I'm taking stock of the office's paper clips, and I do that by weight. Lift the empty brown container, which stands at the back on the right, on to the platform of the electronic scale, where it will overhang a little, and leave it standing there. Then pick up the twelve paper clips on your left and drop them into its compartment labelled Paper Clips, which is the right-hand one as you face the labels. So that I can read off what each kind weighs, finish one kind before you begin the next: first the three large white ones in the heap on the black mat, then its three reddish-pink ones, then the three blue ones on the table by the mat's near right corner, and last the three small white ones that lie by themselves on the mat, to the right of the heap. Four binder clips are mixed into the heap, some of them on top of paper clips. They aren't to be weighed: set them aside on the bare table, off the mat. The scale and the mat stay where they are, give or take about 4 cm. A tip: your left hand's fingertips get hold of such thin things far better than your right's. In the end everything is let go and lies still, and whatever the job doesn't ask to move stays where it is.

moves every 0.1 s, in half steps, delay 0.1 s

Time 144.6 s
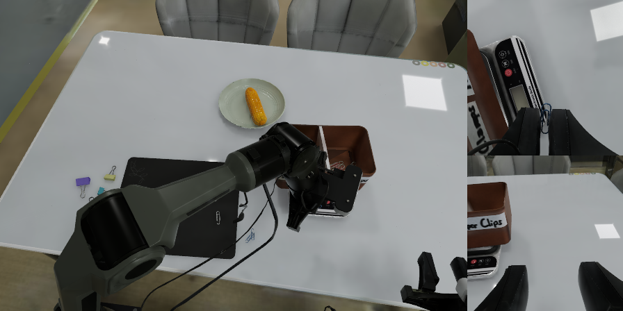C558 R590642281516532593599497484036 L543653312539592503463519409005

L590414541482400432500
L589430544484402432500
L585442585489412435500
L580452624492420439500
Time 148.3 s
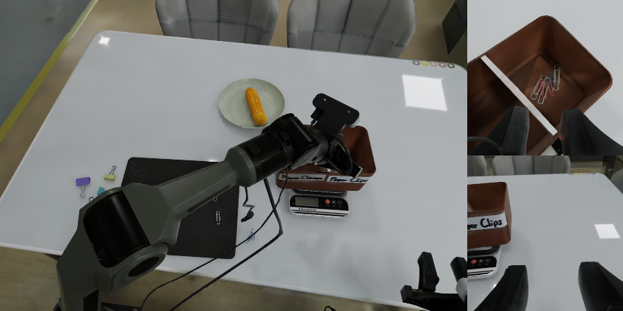C558 R590642281516532593599497484036 L548641333549577541572491431021

L345534403443444534500
L343540403441444536500
L364584414439446537500
L384624424438446539500
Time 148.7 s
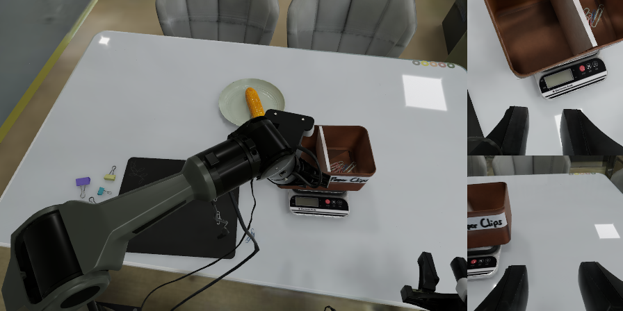C558 R590642281516532593599497484036 L525640318529591530590485459021

L425670450443452536500
L452692468449458535500
L472688478458468529500
L479676481464474526500
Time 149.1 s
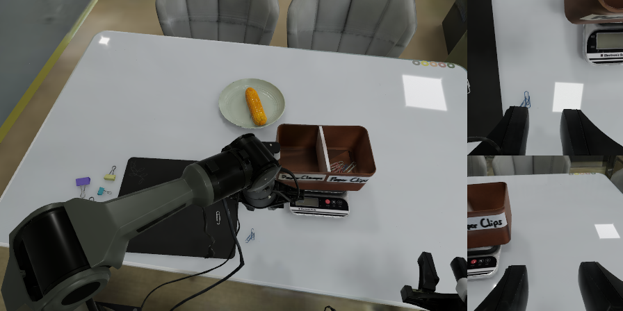C558 R590642281516532593599497484036 L516660311513598513598488486021

L477634482473484521500
L474604480479490520500
L472570478483496517500
L472550478483496517500
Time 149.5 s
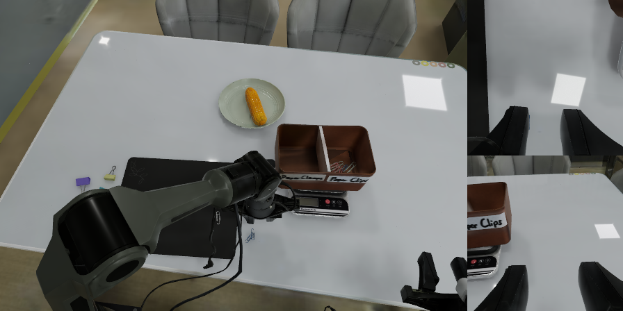C558 R590642281516532593599497484036 L516676312510599507599490494021

L470540477483496517500
L469540475483498519500
L469540475483498519500
L469538475483498519500
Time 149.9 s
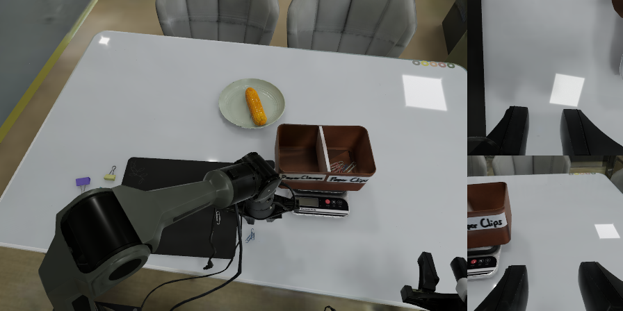C558 R590642281516532593599497484036 L516677312511599507599490495021

L470532477485498517500
L475518482490498512500
L484516489493500509500
L493518493
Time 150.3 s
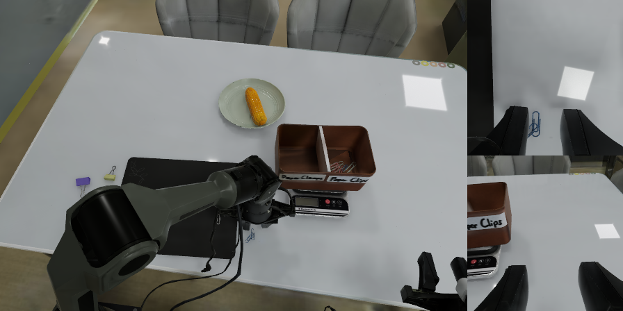C558 R590642281516532593599497484036 L514681310505600502600495496021

L495518497
L498518498
L500510500
L502506502
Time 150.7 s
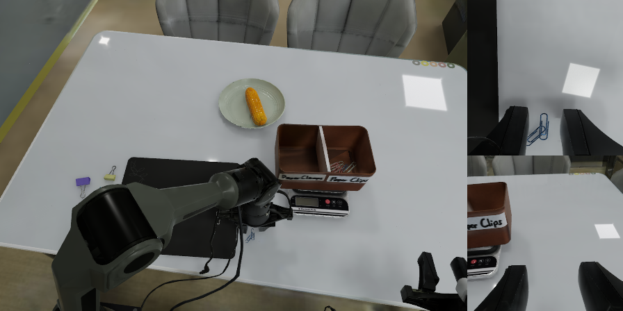C558 R590642281516532593599497484036 L512684309502600500600498496021

L504502501
L504502501
L504502501
L504502501
hold
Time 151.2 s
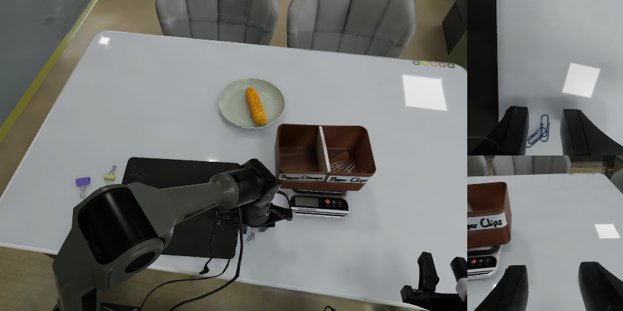C558 R590642281516532593599497484036 L512684309502600500600498496021

hold
hold
hold
L501500504502498498491
L501502508502496498491
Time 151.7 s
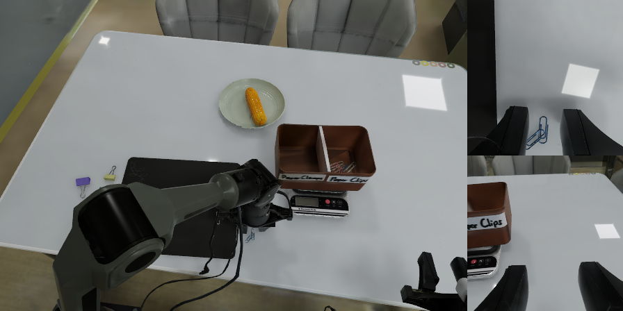C558 R590642281516532593599497484036 L512685309502600500600498496019

L503506508502496498495
L503508506
L501512504
L500512502
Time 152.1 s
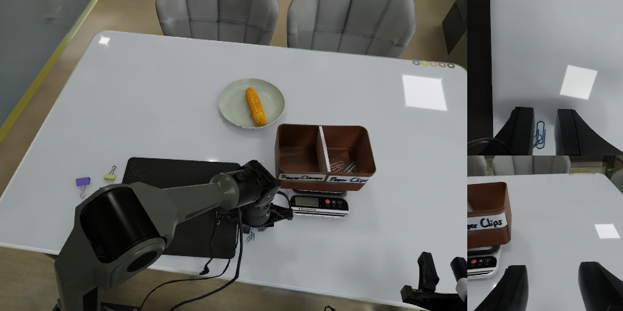C558 R590642281516532593599497484036 L513686309503600501600497497013

L500512502
L500500500
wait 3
L499500496
L500498490
L500498488
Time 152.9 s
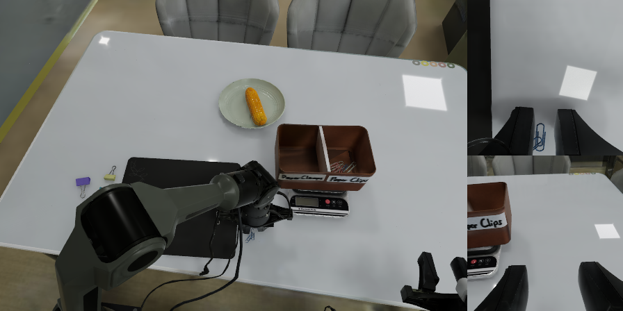C558 R590642281516532593599497484036 L513686310504600501600497498013

L498498486
L498498488
L498498490
L501502492
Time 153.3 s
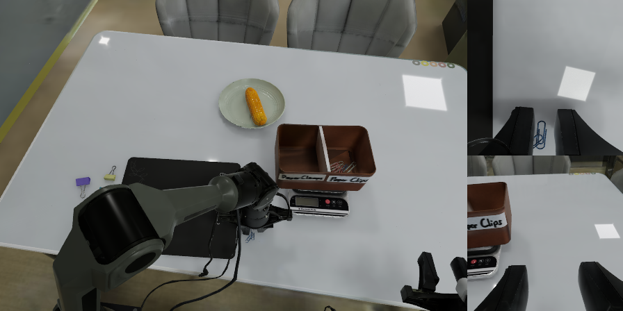C558 R590642281516532593599497484036 L513686309504600501600496499013

L501506492
L501504492498504502493
L501504492498504502493
L501504492
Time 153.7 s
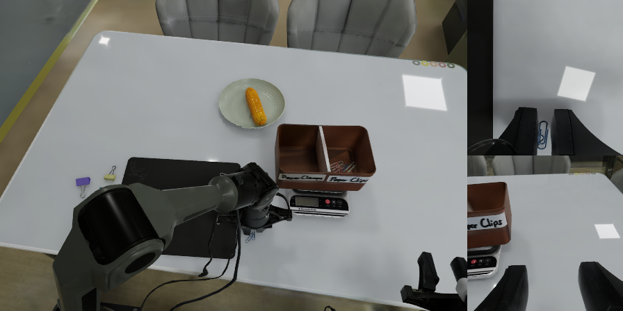C558 R590642281516532593599497484036 L513686309504600501600496499007

L501504492
L501504492
L501504492
L499494494
L499486496
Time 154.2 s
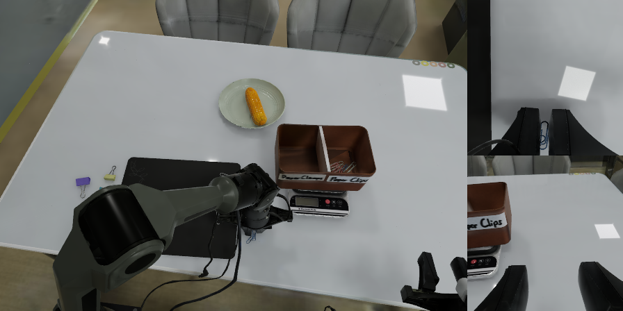C558 R590642281516532593599497484036 L513686308504600501600496498005

L498470498
L498452500
L501440504
L503432506
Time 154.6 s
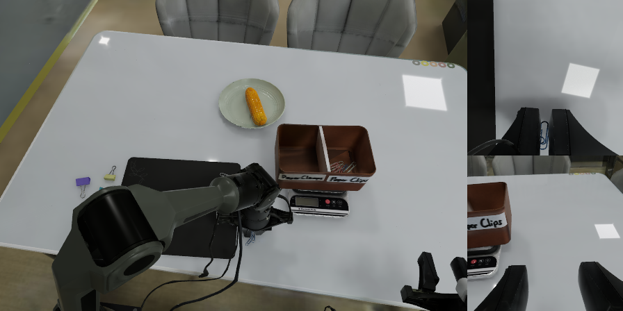C558 R590642281516532593599497484036 L513684307502600500600498497005

L501446506
L499464506
L499476506
L501480508
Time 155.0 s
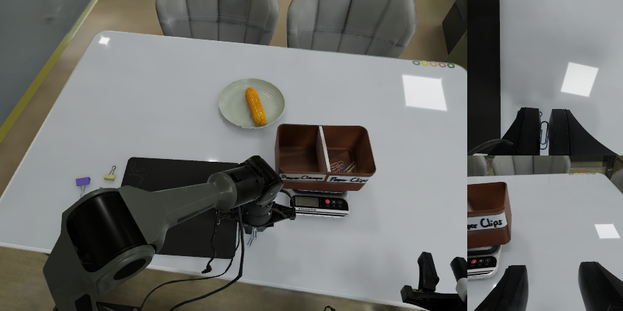C558 R590642281516532593599497484036 L513679307502600500600498497005

L501480508
L501480508
L499484508
L499490506
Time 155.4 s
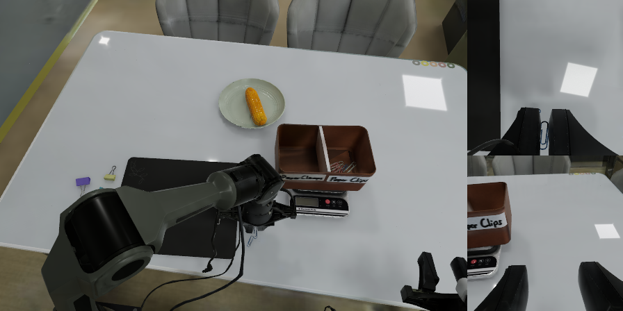C558 R590642281516532593599497484036 L513677307503600500600497497005

L499494504
hold
hold
hold
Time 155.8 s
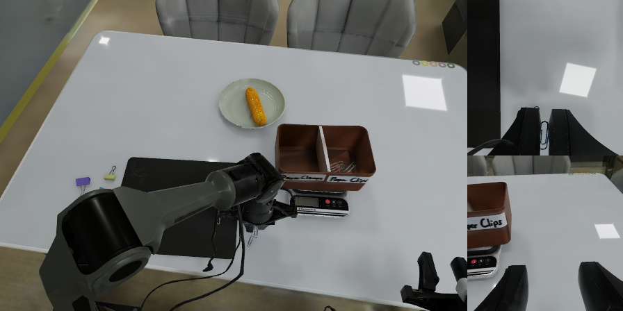C558 R590642281516532593599497484036 L513676307503600500600497497005

hold
L507472505504502497495
L515442506508506497495
L530396509516512487500
L536364510523516482507
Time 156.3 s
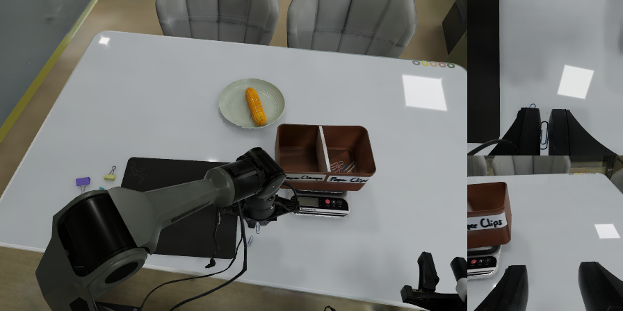C558 R590642281516532593599497484036 L515671309505600503600495496005

L552350509532524474500
L563346512540530471500
L590382517545548478500
L616414525551560489500
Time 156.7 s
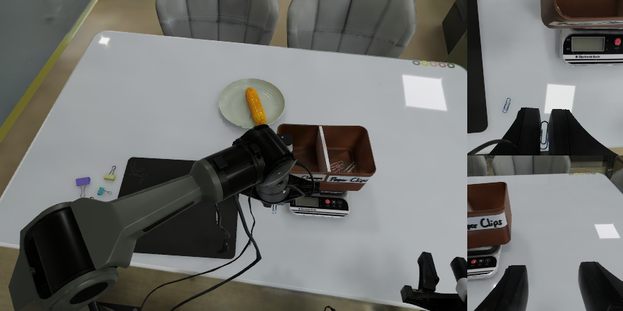C558 R590642281516532593599497484036 L523647311520596518597483483005

L637448529559570490500
L647474532564574485500
L651478553569574474500
L657466575573574465500
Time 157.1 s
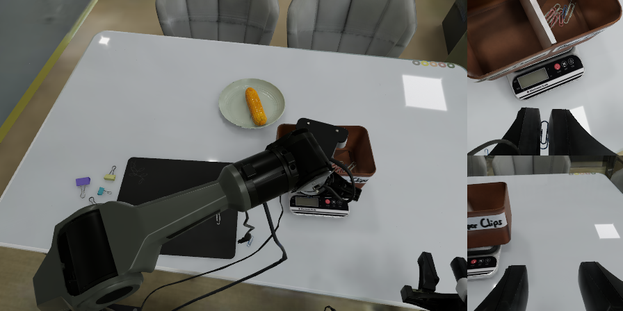C558 R590642281516532593599497484036 L542640316534588533583488446005

L632456609563560467500
L602450637553544469500
L570464636536526476500
L555476620527516477500
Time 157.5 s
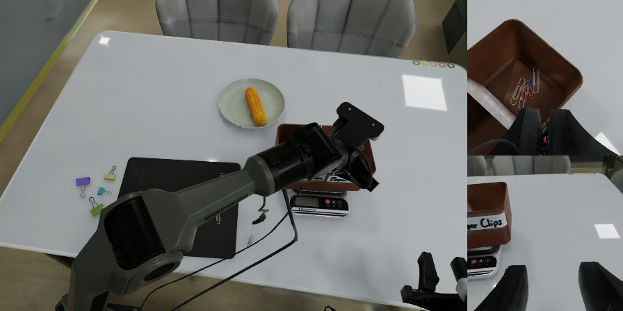C558 R590642281516532593599497484036 L559642333553574540561499421005

L544478582519510479500
L538472554517506479500
L532454531515504479514
L529440517517504479511
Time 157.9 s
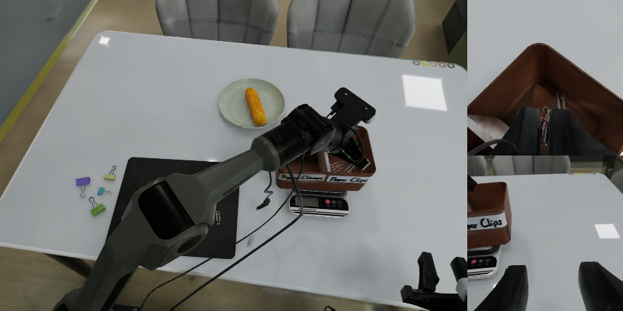C558 R590642281516532593599497484036 L562649345555574539558500418007

L526434510515504479506
L524434508515502479500
L522436508515502479500
L521440506513502480500
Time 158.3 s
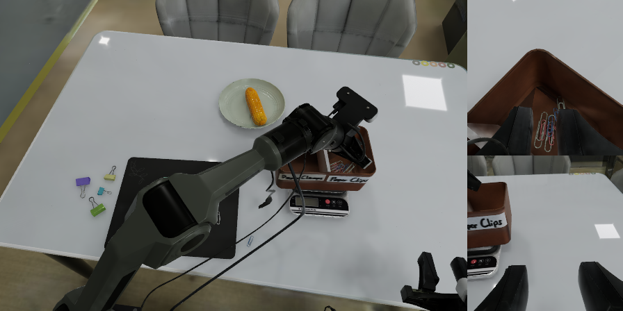C558 R590642281516532593599497484036 L563648346556573540557501418016

L506444497513502482530
L489452486509502484530
L488466488506500489517
L495482495505500493500
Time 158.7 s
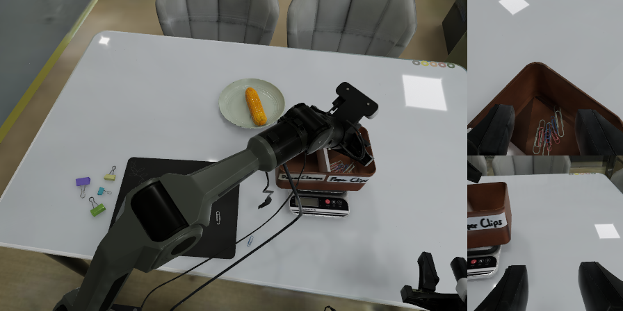C558 R590642281516532593599497484036 L563643345561567542557500418044

L502492500
L502494502
L504492501
L504490501
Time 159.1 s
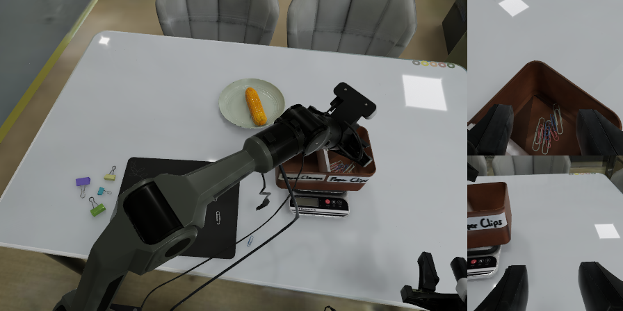C558 R590642281516532593599497484036 L563642345561567542557500418045

L504492501
L502494500
hold
hold
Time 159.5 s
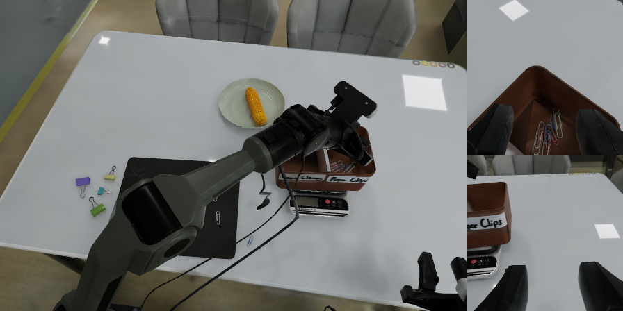C558 R590642281516532593599497484036 L563641345562565543557500418045

hold
hold
L477504482491494508477
L453506463480488516477
L418512433466478528488
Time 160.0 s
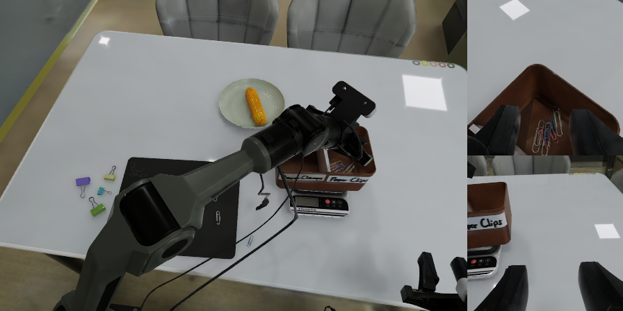C558 R590642281516532593599497484036 L561641344561567543558499419029

L393520407453472536500
L376530393447468544500
L369538388445468546500
L373568396447470548500
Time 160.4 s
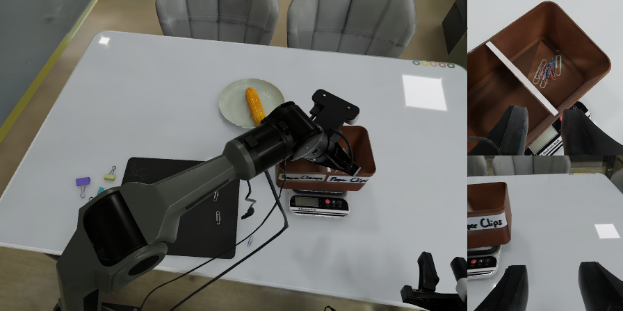C558 R590642281516532593599497484036 L545639330544583535571492430023

L378594401451472547500
L391626411454476542500
L400646416458478540500
L407654418460480537500
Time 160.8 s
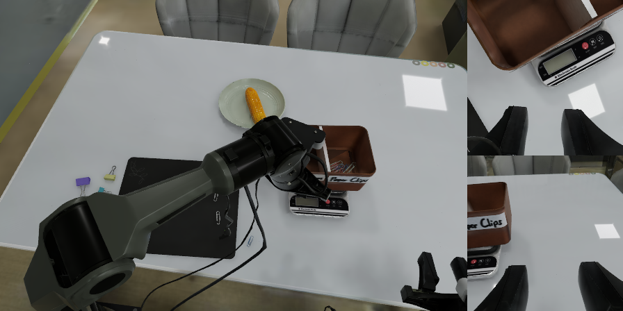C558 R590642281516532593599497484036 L527649316523595520582492444023

L411654420461480535500
L425642430465484530500
L435632440470488527500
L454606455478492524500
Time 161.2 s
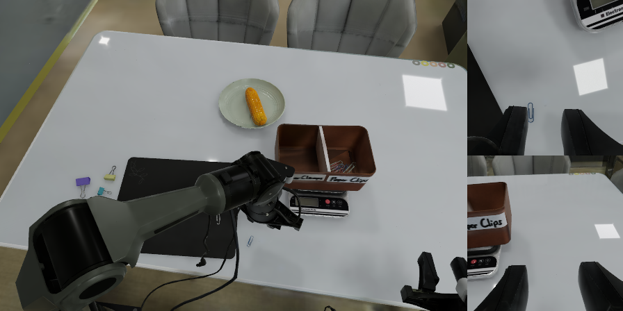C558 R590642281516532593599497484036 L516668306512599508588493453023

L464592468481496521500
L469568473483498519500
L471552472485498519500
L469542473485500521500
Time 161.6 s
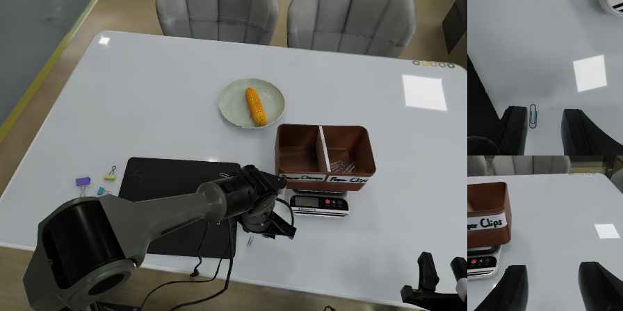C558 R590642281516532593599497484036 L514676305511599506589493456023

L469540473483500521500
L467540473483500521500
L467540473483500521500
L471532474487500518500
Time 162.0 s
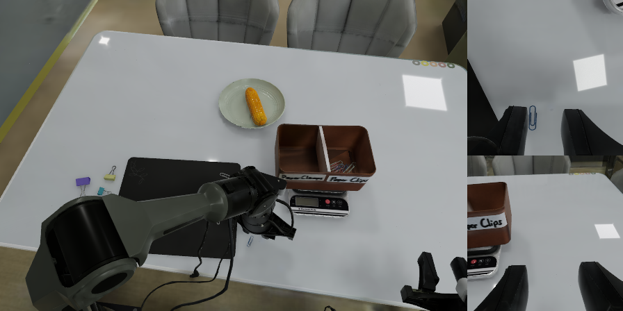C558 R590642281516532593599497484036 L514678304510599505590493456023

L476520480490500514500
L484516487493500509500
L491518493497500505500
L495520497
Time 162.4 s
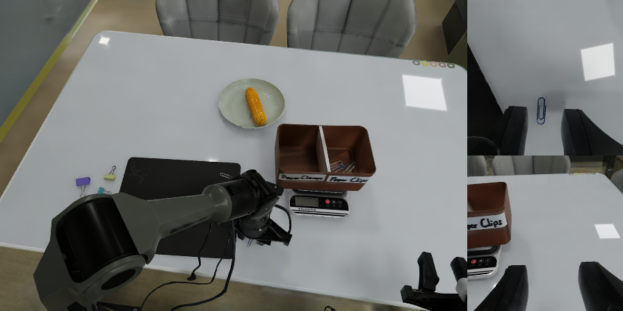C558 R590642281516532593599497484036 L511681302504600500590497456023

L500518498
L502512500
L504506501
L504502501
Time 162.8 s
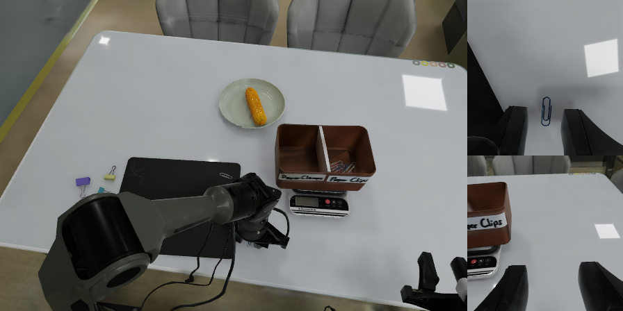C558 R590642281516532593599497484036 L510684301502600499590498456023

L504502501
L504500501
hold
hold
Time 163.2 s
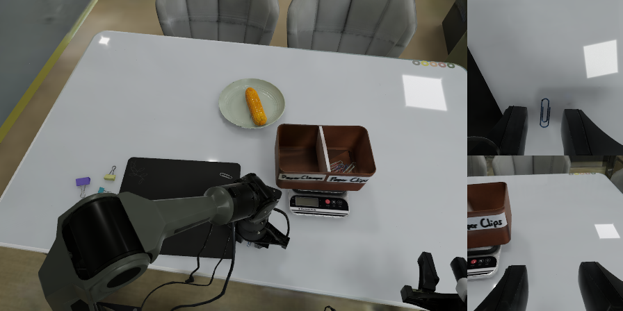C558 R590642281516532593599497484036 L510684301502600499590498456023

hold
hold
L502502502500498500493
L502504502500498500493
L502508502
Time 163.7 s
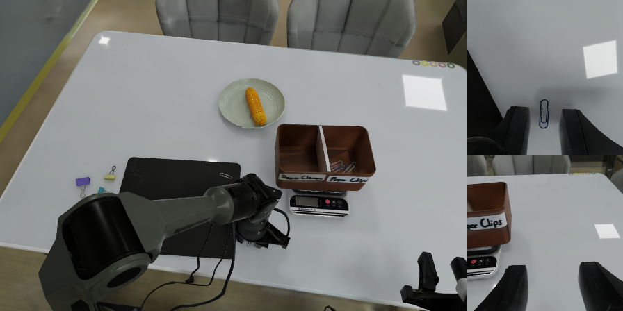C558 R590642281516532593599497484036 L510684301502600499590498456018

L502510502
L502512502
L502514500
L500514500
